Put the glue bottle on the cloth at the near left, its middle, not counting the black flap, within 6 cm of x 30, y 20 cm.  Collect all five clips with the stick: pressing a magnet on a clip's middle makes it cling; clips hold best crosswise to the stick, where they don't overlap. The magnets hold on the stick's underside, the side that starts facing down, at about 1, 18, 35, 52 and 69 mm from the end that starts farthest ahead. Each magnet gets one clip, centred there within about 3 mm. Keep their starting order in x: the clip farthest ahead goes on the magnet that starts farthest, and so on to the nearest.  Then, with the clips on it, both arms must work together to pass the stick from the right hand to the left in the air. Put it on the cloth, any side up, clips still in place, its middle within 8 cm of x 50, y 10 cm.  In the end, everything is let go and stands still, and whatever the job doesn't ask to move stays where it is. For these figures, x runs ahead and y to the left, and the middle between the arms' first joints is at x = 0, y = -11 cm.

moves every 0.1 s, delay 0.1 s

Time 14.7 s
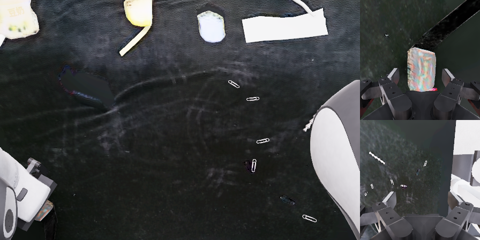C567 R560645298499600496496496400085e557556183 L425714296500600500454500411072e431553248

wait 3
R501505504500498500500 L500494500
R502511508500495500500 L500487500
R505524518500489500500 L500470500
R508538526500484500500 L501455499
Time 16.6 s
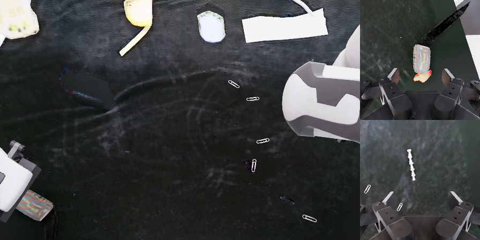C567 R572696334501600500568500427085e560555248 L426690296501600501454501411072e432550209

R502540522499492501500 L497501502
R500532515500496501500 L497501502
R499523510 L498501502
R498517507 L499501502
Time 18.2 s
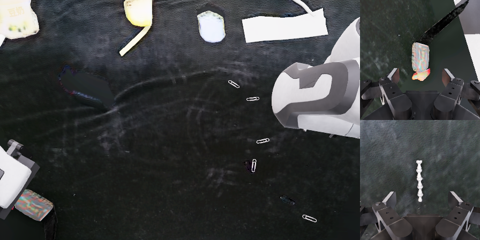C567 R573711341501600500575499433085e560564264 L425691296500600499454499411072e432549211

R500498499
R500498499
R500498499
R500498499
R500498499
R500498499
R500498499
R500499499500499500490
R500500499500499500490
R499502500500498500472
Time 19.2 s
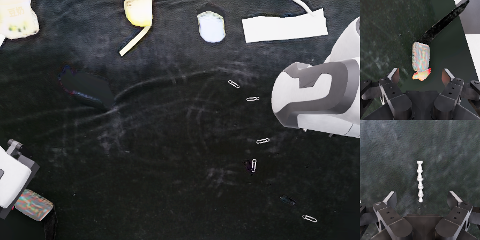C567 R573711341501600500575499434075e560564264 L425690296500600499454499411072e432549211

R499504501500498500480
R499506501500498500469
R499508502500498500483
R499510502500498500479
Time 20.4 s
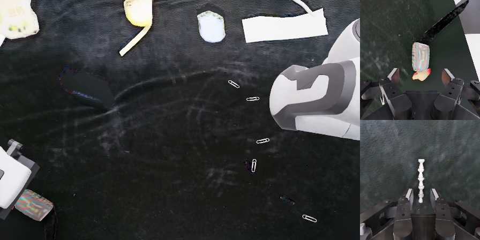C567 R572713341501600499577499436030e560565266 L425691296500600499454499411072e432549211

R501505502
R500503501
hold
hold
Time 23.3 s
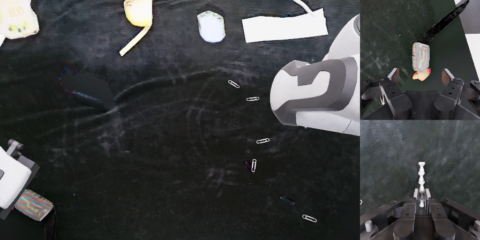C567 R572711343500600500577500436010e560564265 L425690296500600499454500411072e432549211

R468474504
R453480507
R436490512
R425497517499500498490
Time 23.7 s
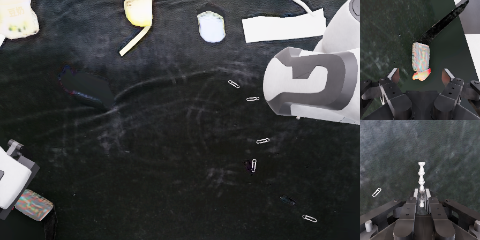C567 R564703345498600501578502437010e558561260 L425691296500600499454500411072e432549211

R422502522
R422505526499500497490
R432511527499500496490
R440516527498500496490
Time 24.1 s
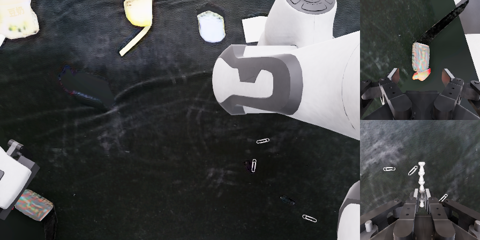C567 R539700349497600501579503438010e551561260 L425691296500600499454500411072e432549211

R456523524498500496490
R469527522498501496490
R484528518499501495490
R493528515499501495490
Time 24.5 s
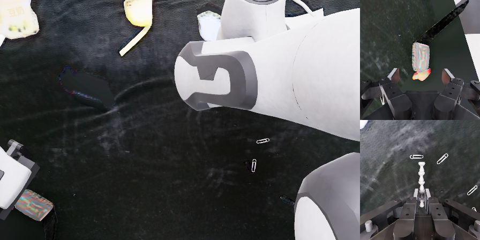C567 R524702353496600500579503439010e546565265 L425691296500600499454500411072e432549211

R498524512500501495490
R499520511500502496490
R499515511501502496490
R499511512501502496490
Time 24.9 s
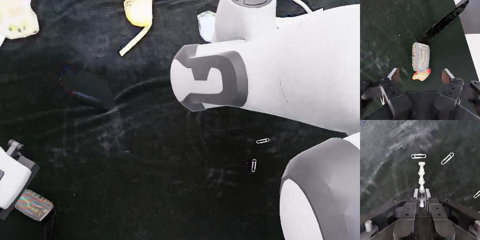C567 R524707353497600499580502439010e545568268 L425691296500600499454500411072e432549211

R499510512502501496490
R499509511502501496490
R499510511501501496490
R499510509501501497490
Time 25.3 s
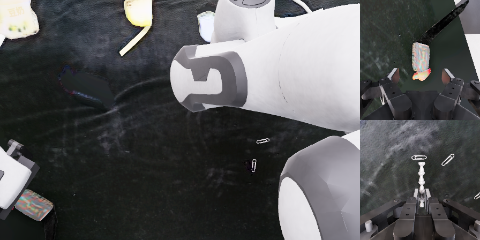C567 R524707354498600499579501439010e545568269 L425691296500600499454500411072e432549211

R499508507
R500505505
R501501502
R502498501
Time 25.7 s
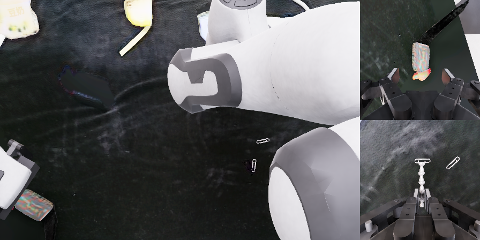C567 R523710356500600500579500439010e544571271 L425691296500600499454500411072e432549211

R502496499
R502496498
R501497498
R501497497
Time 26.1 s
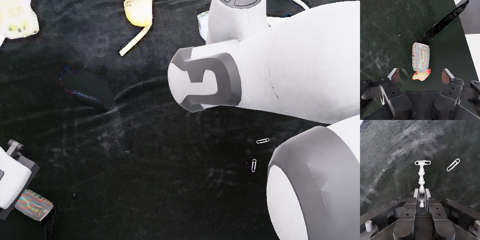C567 R523710357500600500579500439010e544571271 L425691296500600499454500411072e432549211

R501497497
R501497497
R501497497
R501497497
R501498497
R501499496
R501500496
R501500496
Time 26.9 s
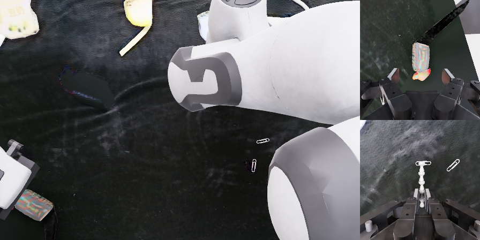C567 R523710357500600500579500439010e544571271 L425691296500600499454500411072e432549211

R501500497
hold
hold
hold
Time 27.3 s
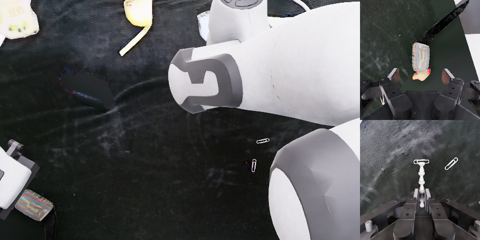C567 R524710356500600500579500438010e544570271 L425691296500600499454500411072e432549211

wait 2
R500502501
R500504501
R500507501
R500509501
R500511502
R499513503
R499515504
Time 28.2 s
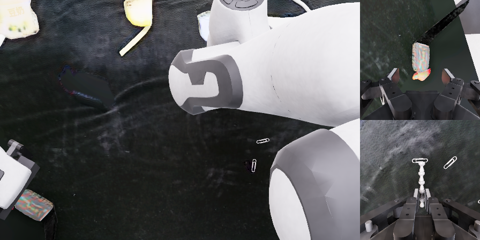C567 R524710355501600499579499438010e544570271 L425691296500600499454500411072e432549211

R499516505
R499515505
R499514506
R498511506
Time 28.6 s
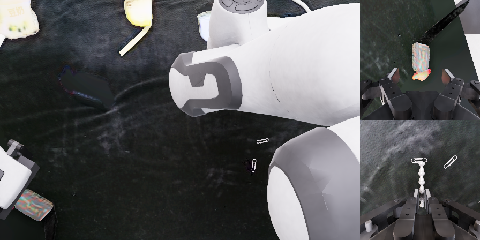C567 R524712355501600499579499439010e544571271 L425691296500600499454500411072e432549211

R498510506
R498509507
R498509506
R498509506
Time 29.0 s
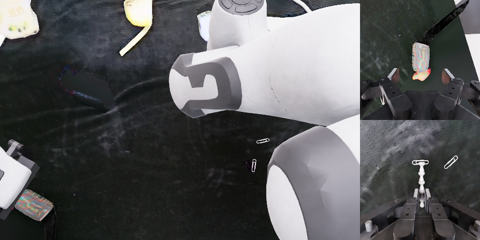C567 R524712355501600499579499438010e544571272 L425691296500600499454500411072e432549211

R499507505
R499504505
R499501505
R499500504
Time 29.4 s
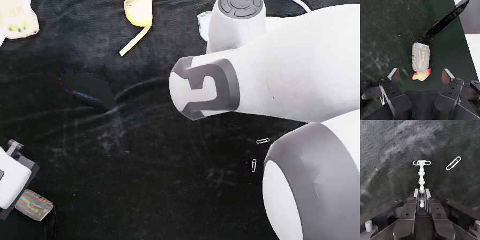C567 R524714356500600500579500439010e543572273 L425691296500600499454500411072e432549211

hold
hold
hold
hold
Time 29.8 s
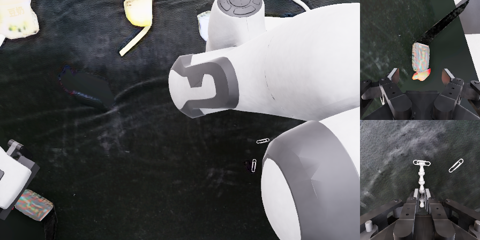C567 R523714357500600501579500439010e543573273 L425690296500600499454500411072e432549211

hold
hold
hold
R500500498
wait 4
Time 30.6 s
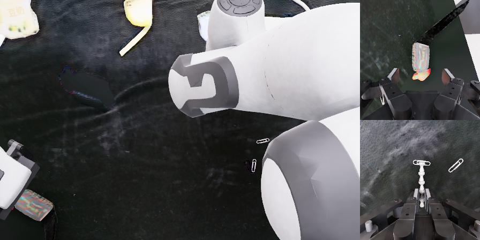C567 R523714357500600500579500439010e543573273 L425690296500600499454500411072e432549211

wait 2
R500496499
R500493499
R501485499
R501477499
R505469497501495500490
R509463496501490500490
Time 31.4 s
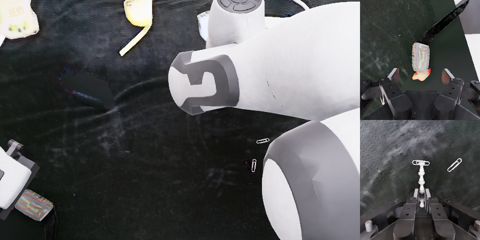C567 R524713357501600499579499439010e544572273 L425690296500600499454500411072e432549211

R518465492502480501490
R526469487502472501490
R535478481503464501490
R540485476503458500490
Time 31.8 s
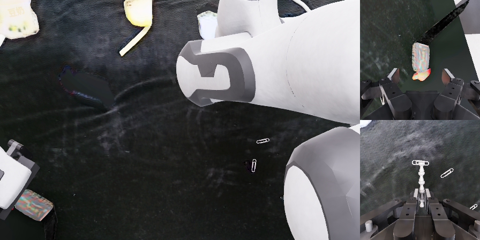C567 R528706357501600499590499456010e547569269 L425690296500600499454500411072e432549211

R538491476503459500490
R534495478504462501490
R524499482504471501490
R516502486504478501490
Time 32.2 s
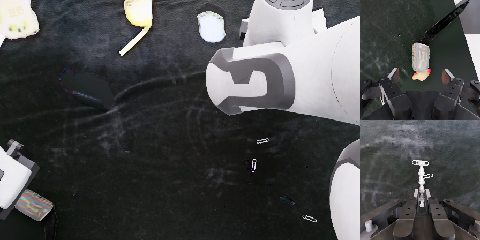C567 R540706352500600499600500495010e554566267 L425690296500600499454500411072e432549211

R508504490504486500490
R502505493504492500490
R499504495504496500490
R498504497503497501490
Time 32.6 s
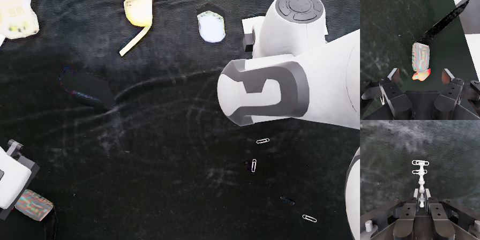C567 R544709349500600500600500509010e556565267 L425690296500600499454500411072e432549211

R498503498503498501490
R498501500503499501490
R499500500503499501490
R499499500503499501490
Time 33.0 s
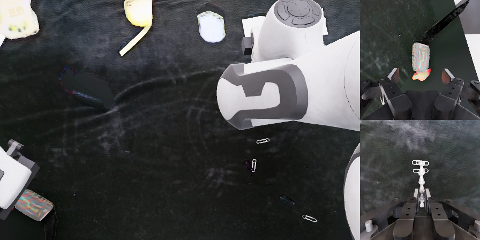C567 R544710348500600500600500510010e556566267 L425690296500600499454500411072e432549211

R499498501503499501490
R499498501503499501490
hold
R500499498
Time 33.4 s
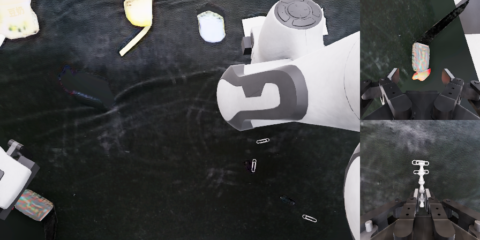C567 R544710349500600501599500510010e556566267 L425690296500600499454500411072e432549211

R500498498
R500498498
R500497499
R500497499
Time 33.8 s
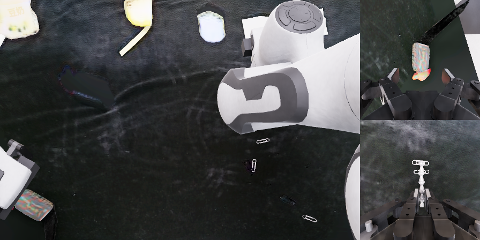C567 R543711349500600502599500511010e556566267 L425690296500600499454500411072e432549211

R500497499
R500499499
R500501500
R500504500
R500506500
R500509500
R500511500
R500513501
R500514502
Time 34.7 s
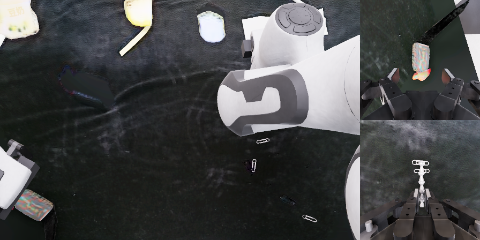C567 R543711348499600503599500511010e556566267 L425690296500600499454500411072e432549211

R500514503
R500512503
R500511504
R500509504
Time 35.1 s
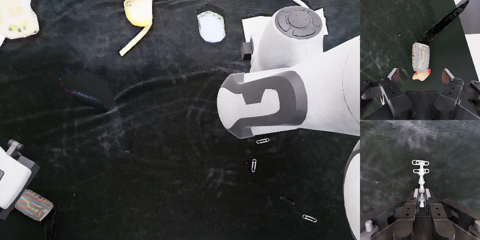C567 R543712348499600502599501511010e556566268 L425690296500600499454500411072e432549211

R500508504
R501508504
R501508504
R501506505
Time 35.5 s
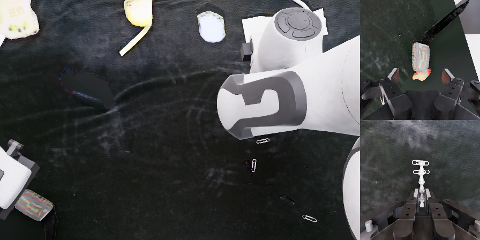C567 R543713347499600502599501511010e556567268 L425690296500600499454500411072e432549211

R501504505
R501502505
R501501503
R501501501
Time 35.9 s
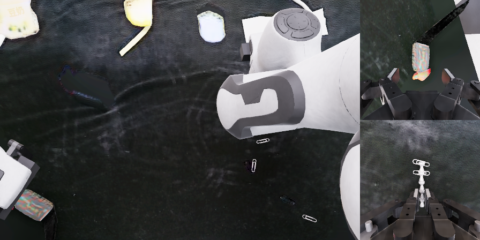C567 R543714349499600503599501511010e556568269 L425690296500600499454500411072e432549211

hold
R501501498
R500501498
R500501498
R500501498
R500501498
R500501498
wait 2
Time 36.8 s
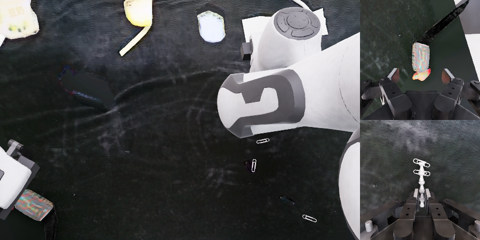C567 R544714349499600503599500511010e556568270 L425690296500600499454500411072e432549211

hold
hold
R500496499
R500492499
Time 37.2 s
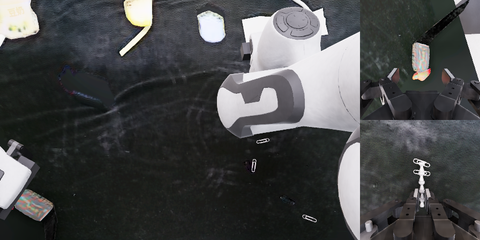C567 R544714349500600502599500511010e556568270 L425690296500600499454500411072e432549211

R500482497
R500473496501500499490
R502466485502498496490
R504460474504496493490
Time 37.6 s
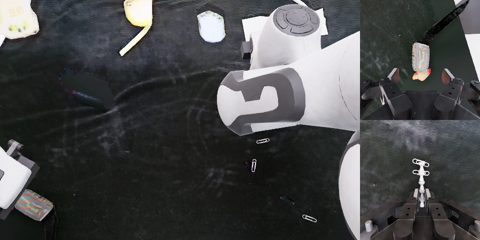C567 R544713349501600501599499511010e556567269 L425690296500600499454500411072e432549211

R507464456506494490490
R508471440507493487490
R507482437507493488490
R504491442507494491490
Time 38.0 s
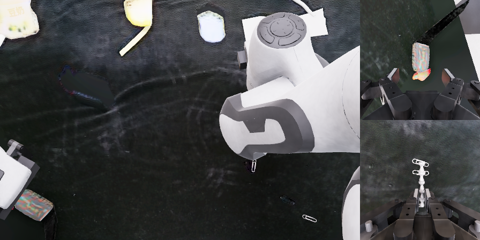C567 R547708340514599504598485517010e553562261 L425690296500600499454500411072e432549211

R500498459505496497490
R498502475504498500490
R497501488504498502490
R497500495504499503490
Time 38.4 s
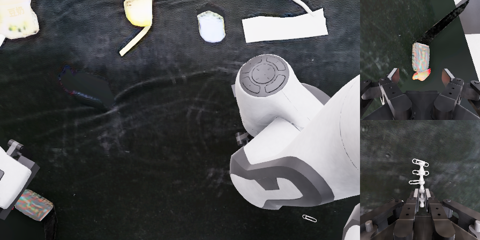C567 R549710328522597507595477520010e552559256 L425690296500600499454500411072e432549211

R495499497503499504490
R494498497502499504490
R493497497502499503490
R493497497502499503490
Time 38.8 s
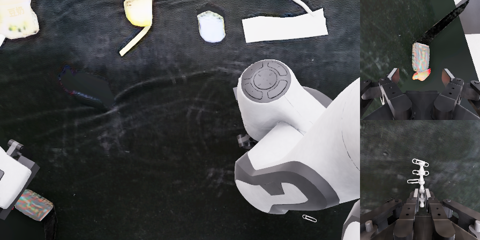C567 R549710328522597508595477520010e552559256 L425690296500600499454500411072e432549211

R493497497502499503490
R493497497502499503490
R494497497502499503490
R496496497
R498496498
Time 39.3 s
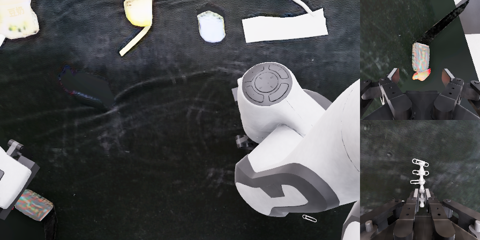C567 R548711328520598509596479520010e552559256 L425690296500600499454500411072e432549211

R500495498
R500495499
R501495499
R501496499
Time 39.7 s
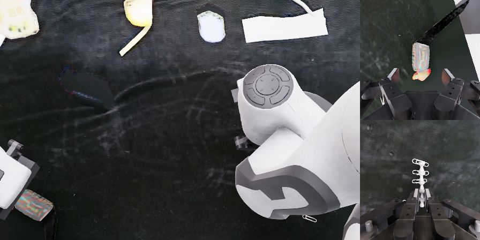C567 R547711327519598510596479520010e552559256 L425690296500600499454500411072e432549211

R501497499
hold
hold
hold
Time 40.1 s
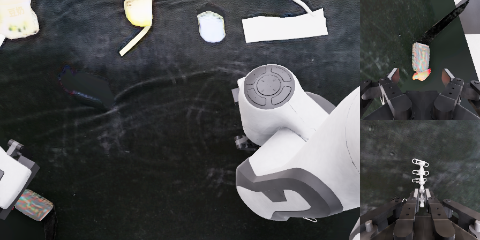C567 R547709327519598510596479520010e552558255 L425690296500600499454500411072e432549211

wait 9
R500503502
R501505502
R501508502
R500510502
R500512502
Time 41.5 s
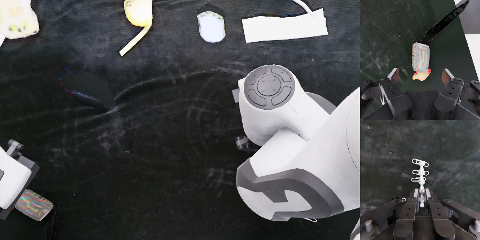C567 R548710327520598510596479520010e552558255 L425690296500600499454500411072e432549211

R498515502
R497516503
R496516504
R495514505
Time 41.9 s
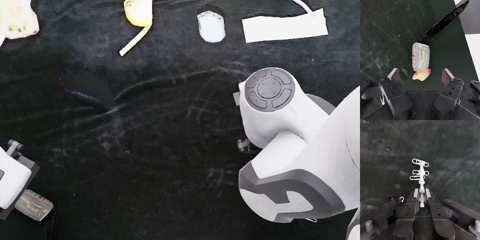C567 R548711326520598509595478521010e552559256 L425690296500600499454500411072e432549211

R495511506
R495509507
R494508508
R494507508
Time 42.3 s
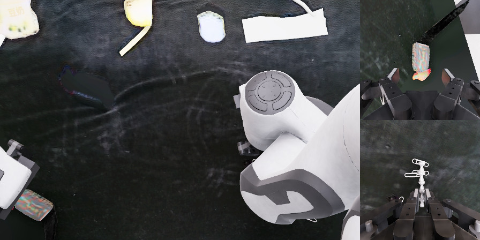C567 R549713325520598509595479521010e552559257 L425690296500600499454500411072e432549211

R494507508
R495507507
R497506505
R498504503
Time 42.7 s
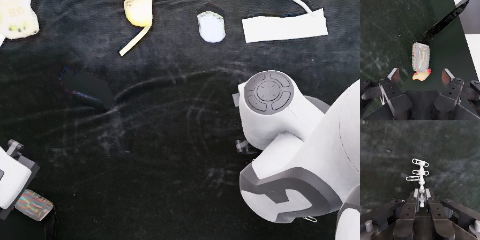C567 R548714327519598510596479520010e551560258 L425690296500600499454500411072e432549211

R499501501
hold
hold
hold
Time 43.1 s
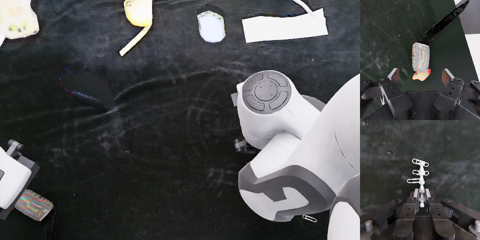C567 R547714327519598510596479520010e551561259 L425690296500600499454500411072e432549211

R500496500
R500492500
R500483499
R500474498
R500467497499493500490
R500462496499488500490
